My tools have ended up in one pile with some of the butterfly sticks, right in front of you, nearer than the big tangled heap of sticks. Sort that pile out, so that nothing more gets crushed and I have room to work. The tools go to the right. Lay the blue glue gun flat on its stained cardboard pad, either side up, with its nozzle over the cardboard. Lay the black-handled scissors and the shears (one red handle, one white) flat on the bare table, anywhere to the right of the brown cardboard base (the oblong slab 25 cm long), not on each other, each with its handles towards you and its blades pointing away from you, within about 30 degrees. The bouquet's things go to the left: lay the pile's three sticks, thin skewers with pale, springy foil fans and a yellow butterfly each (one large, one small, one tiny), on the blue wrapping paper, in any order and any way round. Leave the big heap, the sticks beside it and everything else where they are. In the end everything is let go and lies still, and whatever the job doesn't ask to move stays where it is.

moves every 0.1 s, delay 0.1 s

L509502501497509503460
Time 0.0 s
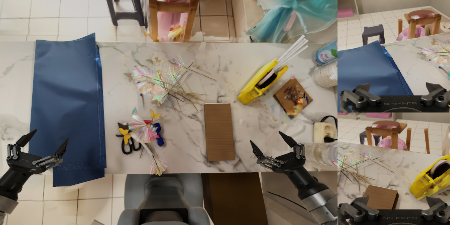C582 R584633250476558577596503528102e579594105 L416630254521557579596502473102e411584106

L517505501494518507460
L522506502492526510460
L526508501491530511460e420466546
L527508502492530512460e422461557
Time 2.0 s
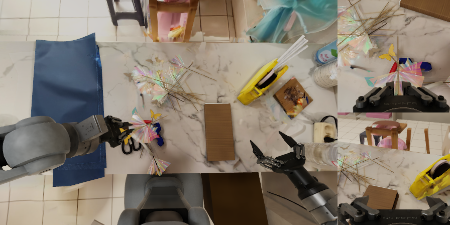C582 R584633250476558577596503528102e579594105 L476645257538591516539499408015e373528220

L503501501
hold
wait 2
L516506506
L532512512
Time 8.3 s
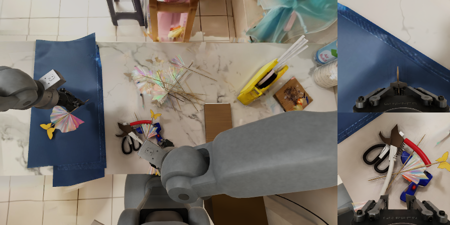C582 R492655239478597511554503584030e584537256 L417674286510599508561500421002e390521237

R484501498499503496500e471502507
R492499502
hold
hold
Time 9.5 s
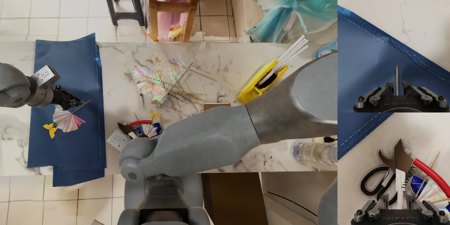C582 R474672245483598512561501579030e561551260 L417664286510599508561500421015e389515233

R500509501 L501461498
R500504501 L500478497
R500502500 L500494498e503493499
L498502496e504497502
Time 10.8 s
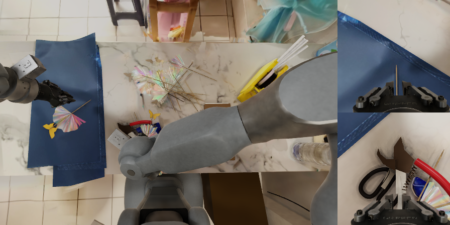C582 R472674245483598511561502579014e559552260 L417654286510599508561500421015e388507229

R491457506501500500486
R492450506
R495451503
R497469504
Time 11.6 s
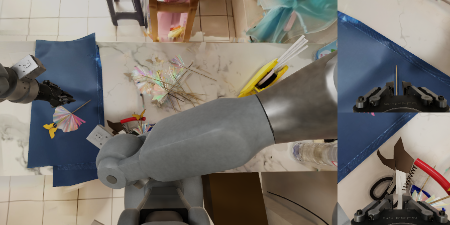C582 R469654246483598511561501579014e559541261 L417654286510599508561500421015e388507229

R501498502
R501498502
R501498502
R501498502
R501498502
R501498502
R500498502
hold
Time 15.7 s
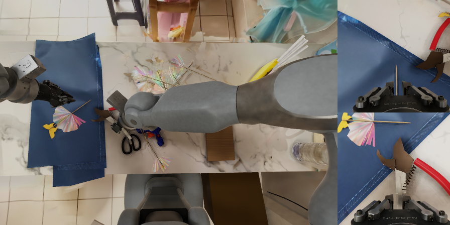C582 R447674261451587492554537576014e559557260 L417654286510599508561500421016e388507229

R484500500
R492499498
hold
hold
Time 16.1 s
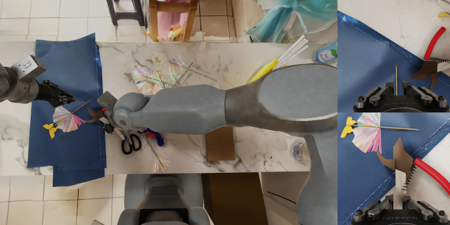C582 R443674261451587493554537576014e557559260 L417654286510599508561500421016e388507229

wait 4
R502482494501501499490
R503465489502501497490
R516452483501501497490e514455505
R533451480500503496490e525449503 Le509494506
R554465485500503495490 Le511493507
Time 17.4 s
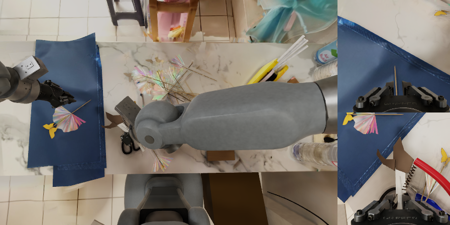C582 R475652252462592498566529569014e583537256 L420654285510599506550500413016e395504233

R569501493499509496490 L537502495498534502500
R569503495500511497490 L538501496499535501500
R569503495501512497490e553488467 L538501495499535501500e525500517
R569504493500514498490e554491461 L537502495498535501500e523502516
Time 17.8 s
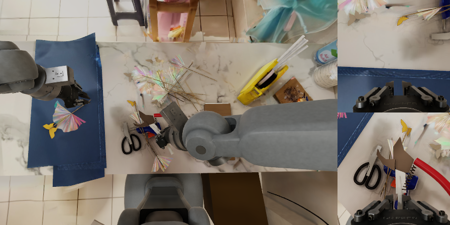C582 R503653250466594504577525559014e604533244 L435654283509600500502499400016e406502240

R569503494500517499490 L539502495498535499500
R569503494500520499490 L537501497499534499500
R567503493500521499490 L537501497498534499500
R566503493501523500490 L539502497498535498500
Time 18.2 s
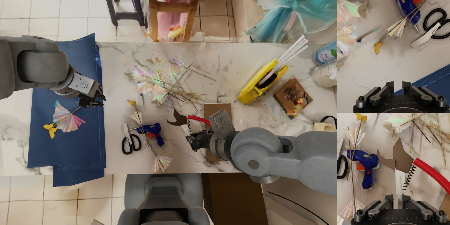C582 R531654249470594513590523537014e626532223 L450655280508599492452497412016e417504246

R564503493501524500490 L538502498498535497500
R561502493501525501490 L538502496498534497500e514512511
R557502495502525501490e530525405 L540501498498534496500e510516511
R556503495502525502490 L538501497498529495500
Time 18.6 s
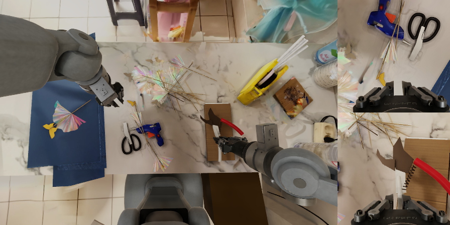C582 R557655248477594526597522505014e640538190 L465655278507599485415497448016e426507251

R554503495503524502490 L531501499498525496500
R559506498504525501490 L517501499499514498500e500512505
R563510500505525501490 L507500502500503500500e489511502
R557526499503519501490
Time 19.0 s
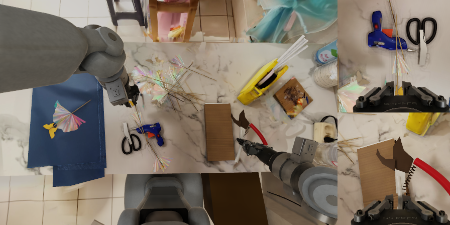C582 R578657246485592536594524478014e642550158 L473656277505598482405499467016e428510253

R545540493500513501490 L503500501
R526542492499507500490
R509538494e508496529 Le491506500
R499524498e507497526 Le489507500
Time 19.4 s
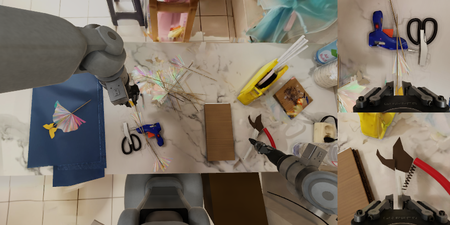C582 R593671245491591540589525463014e640553150 L473655277505598481406499467016e426512253

R500514499
R499505500
hold
hold
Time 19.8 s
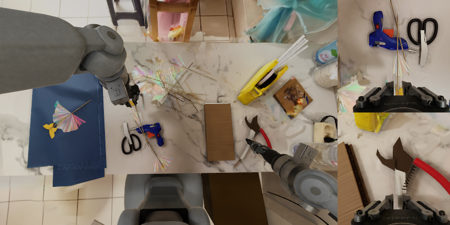C582 R594676245491591539590525463014e642551157 L473655277506598481406499467016e424513253

hold
R499500500500499501515 L506503481
R499500500500499501515 L513506462
R501493499500500500512 L521508440
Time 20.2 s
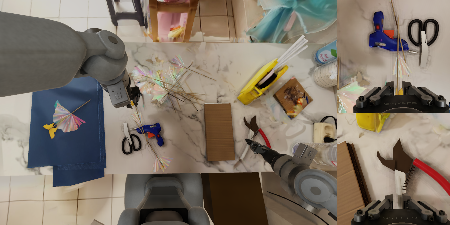C582 R593676245490591540590526464020e641552156 L474656274506598483406499466016e423514253

R501487495 L523509432e495506501
R499470497 L523516431498502499500e497517505
R499458499 L521523435498502499500
R498453503 L512526459
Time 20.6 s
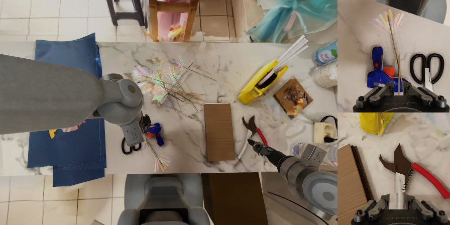C582 R594667244490592538590525464027e639554146 L483662250506598483406500466016e423517254

R499455504 L506525479e502527508
R499473503 L500517495e494522504
R499491502e502490502 L502509497
R499501497e504490506 L502503500
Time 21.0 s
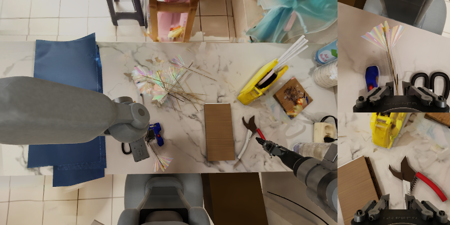C582 R594653245490591540590526464027e635556136 L485671242506598481405499467016e425525257

R499501498
hold
hold
R498501499
R498501499
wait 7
L500500500500500500484
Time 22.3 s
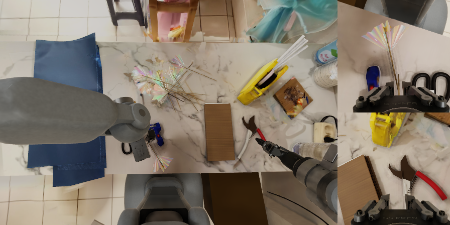C582 R593654245490591539590525464027e635553138 L485671242506598482405499467016e425526257

L500500500500500500484
L501493500500500500492
L502487500e490496496
L504476500e486490494
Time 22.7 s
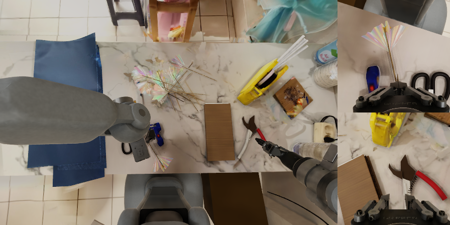C582 R593654245490591539590525464027e635553138 L485670242505598482405499468001e424525257

L505469500
L507464500
L507464499
L505478499
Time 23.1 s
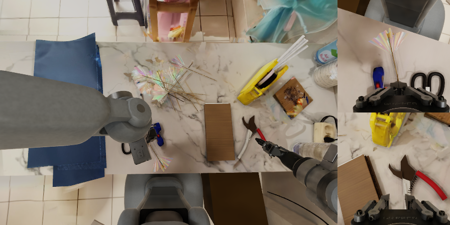C582 R593654245490591539590525464027e635553138 L487657242505598482405499467001e420519254

L502493499
L499499498
hold
hold
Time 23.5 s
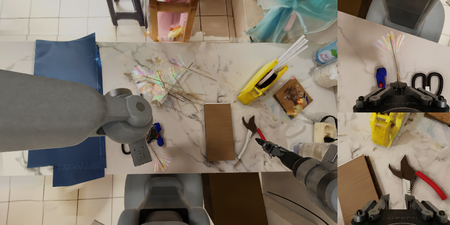C582 R593654245490591539590525464027e636553139 L488654242506598482405500468002e419516253

hold
R481501501497492499500 L486500512500497500499
R462502502495484498500 L472501525500494501499
R447500502495478497500 L457503539502490502499
R443500499494476497500 L453502544502489502499
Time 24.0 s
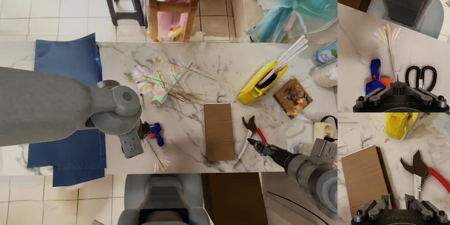C582 R583655245486593533594522476027e640550152 L480654248506598482407499462002e413515250

R442500498495477497500 L448502546502489502499
R446500499496478497500 L449502548503489501499
R444501496497479498500 L448502548502488501499e472508485
R443500499498481499500 L447502548502489502499
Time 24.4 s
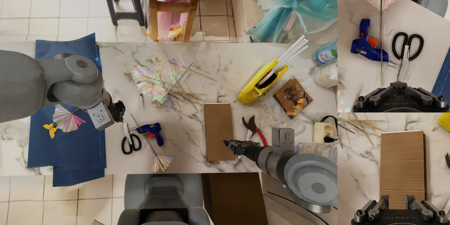C582 R557655245481596520598518508027e640540192 L458655267507599485415498447002e401516244

R438501498498482500500 L447503548502489502499
R436501501499484499500 L447502546502488501499
R433502501499487499500 L447503546502488501499
R430502502499488500500 L446503547502488501499
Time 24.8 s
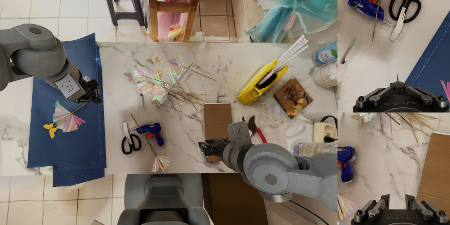C582 R534655244478597513595518526027e627537222 L440655283508599488423498436002e395519240

R430502502499491501500 L448512545503488502499
R430501503499494501500 L448522544504488502499
R429501502499496500500e431510546 L468535526502493501499e502531510
R429501503499499500500e429510539 L485541513501497501499
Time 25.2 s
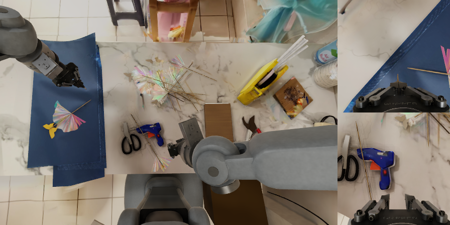C582 R506657243477597508592519535027e603542246 L421662299508599492433500425002e394526242

R429501504498502500500 L499533504
R429501504498504500500 L499521503
R436500504498505500500 L500509504
R446500503497505500500e458530506 L500503502
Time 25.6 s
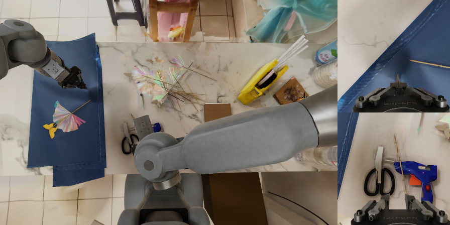C582 R479657243478598505593519532027e577548258 L419673301508599492435499424002e395535245

R470499505499504500500e481523501 L501500502
R488499502
R498499502
R498499502
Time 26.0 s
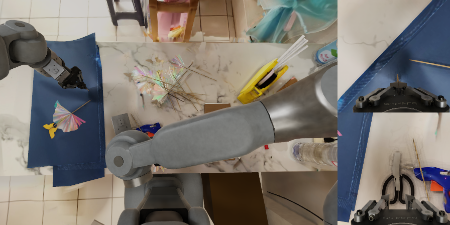C582 R469657244479598504594519528027e568554259 L418674301508599493435499424002e396535245

R499499502
hold
hold
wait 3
R495509511500500501500 L500500500500500500515
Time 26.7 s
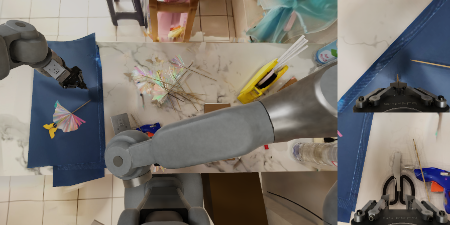C582 R469657244479598504594519527027e567555259 L419674301508599493434500424002e396535245

R490519520 L500500500500500500515
R488532524500500501500 L500493500500500500512
R486538523e488524497 L499486501
R491535514 L499471501
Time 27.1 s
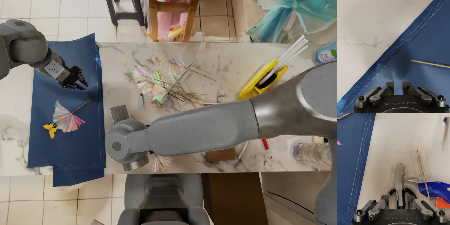C582 R464666252476597504593521528027e565559259 L419672302508599493434500425015e395534245

R493527505 L499461499
R495519500 L501459499
R497515500 L501462497
R499509500 L500479497
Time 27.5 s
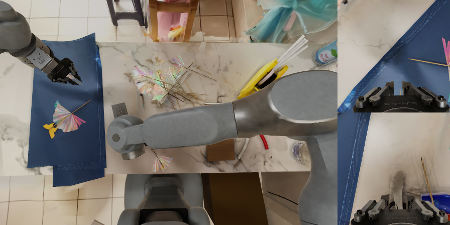C582 R461676255477597504594521528027e561566258 L419655302508599493434500425015e392526241

R500504499 L500494498
L499501496
R499501498 L499501497
R499501498 L498501498
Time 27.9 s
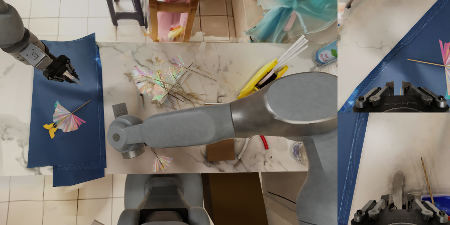C582 R461677255477597504594521528027e561566258 L419654302508599493434500425016e391524239

L498501498
L499501498
L499500498
L499500498
L499500498
L499500498
L499500498
L499500499
hold
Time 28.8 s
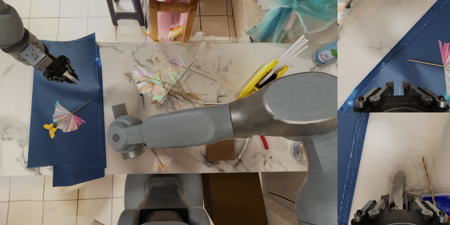C582 R461677254477597504594521528027e561567258 L419654302508599493434500425016e391524239

hold
hold
R500502500
R500504500
R500503500
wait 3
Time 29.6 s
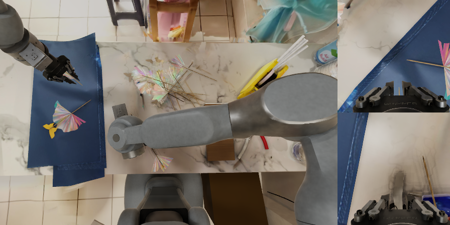C582 R461678254477597504594521528027e560567258 L419654302508599493434500425016e391524239

R500501500
R500502500
hold
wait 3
R501500501499500501472
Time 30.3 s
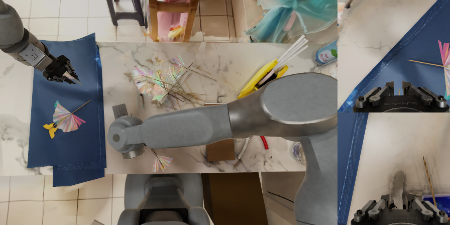C582 R461678254477597504594521528027e560567258 L419654302508599493434500425016e391524239

R501500501499500501472
R502492502500501500483
R502484502500501499484
R500465502501501500484
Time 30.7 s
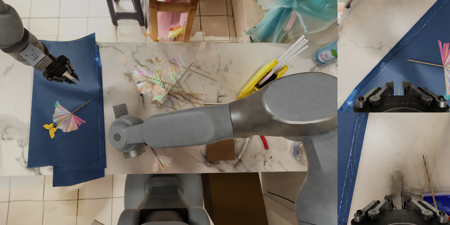C582 R461677254477597503594522528016e561566258 L419654302508599493434500425016e391524239

R500452503501500501484
R499447502
R499448503
R499468502
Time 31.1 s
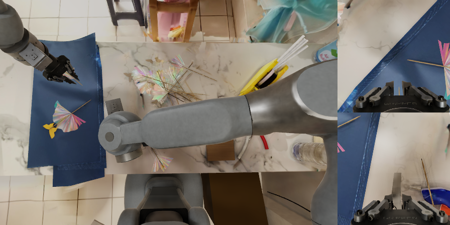C582 R461660254476597503594522528016e564558259 L419654302508599493434500425016e391524239

R499488503e504500500
R502499501e503506499
hold
hold
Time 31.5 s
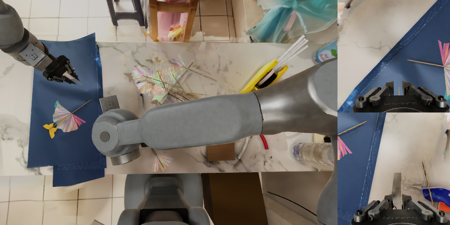C582 R461654254476597503593522528016e565555260 L419654302508599493434500425016e391524239

hold
hold
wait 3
R520502503502497500490 L516501487500501501500
R539504507504494500490 L532502474500503501500
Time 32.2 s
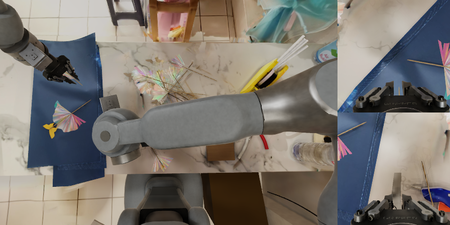C582 R463654255475597504593522530016e570554259 L420654301507600493435499424016e392523239

R559506508504493499490 L551503459500506501500
R567504505504492500490 L557504453500507502500
R572503505502494500490 L562504449500509502500
R572502504500496499490e555467477 L562503450501509502500
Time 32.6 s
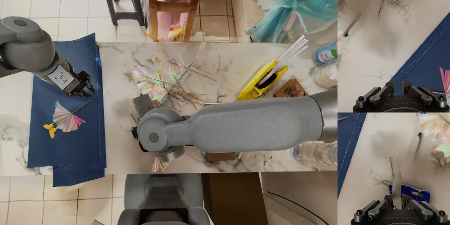C582 R485656258475596507589520540016e588550254 L437655287504600494431498428016e393519239

R570501506e549464474 L561502450502510501500
R572500509 L560502450502511501500e521501516
R572501508498503498490 L559503450502511502500
R571501508498505498490 L561504450502512502500
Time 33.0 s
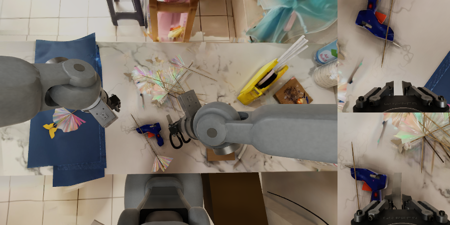C582 R513656260475597506588520543016e609539242 L460656268500600498423499436016e401518244

R570500510498506499490e539480459 L554503454502511501500
R570501509498507499490e534480458 L545502460502510500500
R572501513499509499490 L524501477500506499500
R571501512499511500490 L509501490
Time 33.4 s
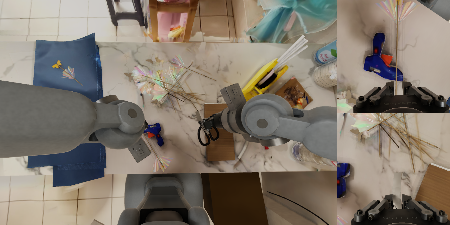C582 R545657264477597505592519534016e627533223 L480657251499600501415499448016e414519252

R571502512499512500490e524490457
R570502512499512501490e518489461
R572502514500513500490
R573503516501514501490
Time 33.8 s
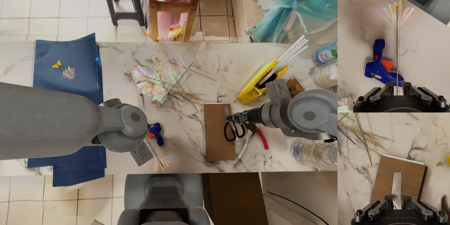C582 R569657268477597507595521521016e635531208 L480657251499600501415499448016e415520252

R571503516501513501490
R573503516501513501490e504489483 Le506496501
R572503516500512500490 Le506495501
R575505516500511498490
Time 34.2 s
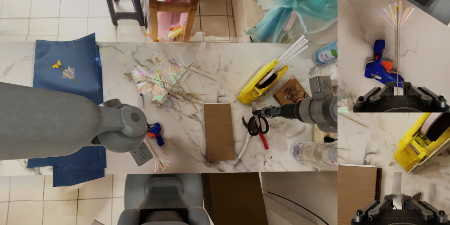C582 R601659273477597512597523503016e639530198 L481657251499600501415500448016e416519253

R567518509498509498490
R562531500496507497490e489496530
R538539497496503498490e484499542
R518540498497500499490
